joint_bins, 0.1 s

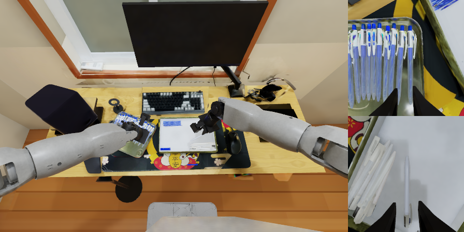R joints -45 -33 83 70 9 -4 58, 513 -89 76, -15 27 -95, 88 47 0, 26. L joints 42 51 -89 -89 82 32 -23, 491 223 77, 29 -13 -95, -42 -91 -1, 18. Torso joints -103. Base. Head 0 63. Camera 160 58 925, 46 0 -89, 0 -100 0

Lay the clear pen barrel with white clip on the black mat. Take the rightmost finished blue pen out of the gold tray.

128 129 128 126 128 129 127 75 127 127 127 130 127 127 129 52 128 128 128 128 128 128
